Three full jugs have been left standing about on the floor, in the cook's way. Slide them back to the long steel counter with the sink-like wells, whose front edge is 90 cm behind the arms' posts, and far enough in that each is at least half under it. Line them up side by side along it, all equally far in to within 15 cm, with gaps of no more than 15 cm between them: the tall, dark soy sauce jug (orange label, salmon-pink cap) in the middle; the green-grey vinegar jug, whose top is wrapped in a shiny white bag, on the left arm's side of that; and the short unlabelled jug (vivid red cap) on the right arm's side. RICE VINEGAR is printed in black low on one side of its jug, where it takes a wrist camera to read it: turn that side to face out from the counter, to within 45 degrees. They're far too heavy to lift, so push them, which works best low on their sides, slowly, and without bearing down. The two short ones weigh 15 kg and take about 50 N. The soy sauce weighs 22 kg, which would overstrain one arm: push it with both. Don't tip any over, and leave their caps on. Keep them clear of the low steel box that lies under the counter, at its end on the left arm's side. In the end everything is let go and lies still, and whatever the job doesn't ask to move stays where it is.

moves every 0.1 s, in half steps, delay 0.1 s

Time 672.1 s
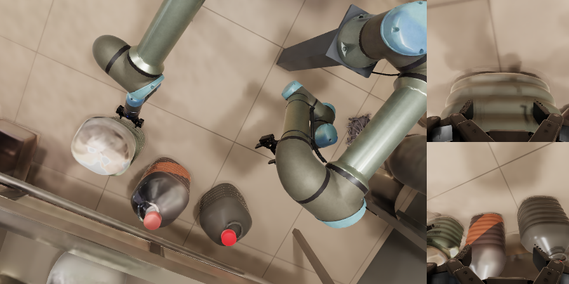C604 R562771168446572457562500422087 L400860192466580450582500443087

L491504484
L486492478
L484484479
L488482483
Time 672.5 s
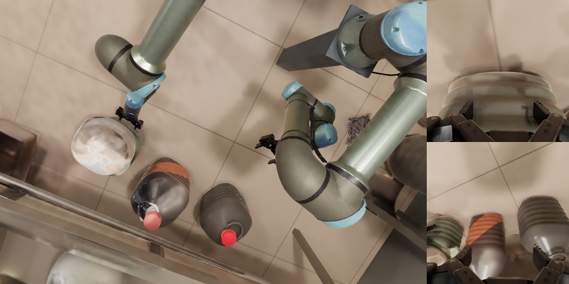C604 R562771168446572457562500422087 L399861189466580451582500443087

L490484487
L491484489
L490484487
L487482486
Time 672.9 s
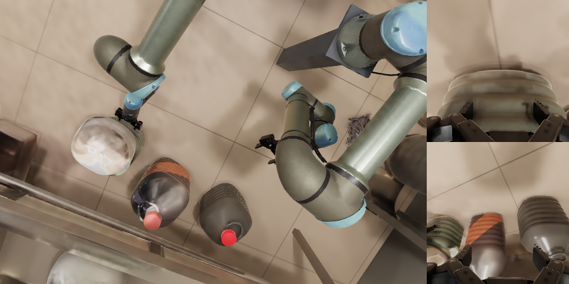C604 R562771168446572457562500422087 L399860189466581451582500443087

L487482486
L486480484
L485478482
L485478482
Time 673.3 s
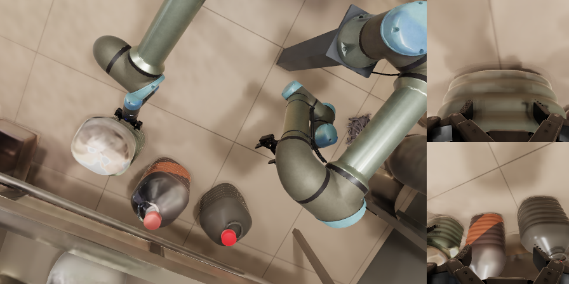C604 R562771168446572457562500422087 L399860189467581452582500443087

L483478481
L482478480
L482478480
L480476474
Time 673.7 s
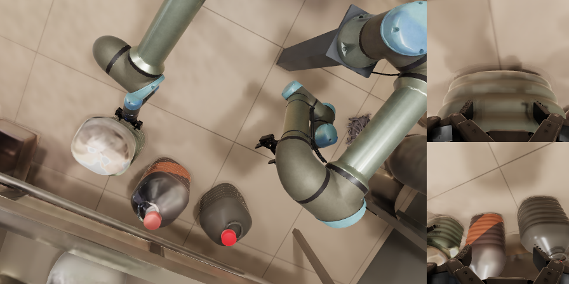C604 R562771168446572457562500422087 L398860189467581452582500443087

L480474474
L477474473
L500500500500500500500
L500500500
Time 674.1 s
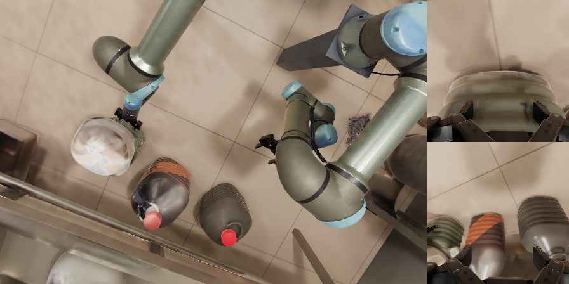C604 R562771168446572457562500422087 L398859188467581452582500443087

L509512511
L502508504
L501504502
hold
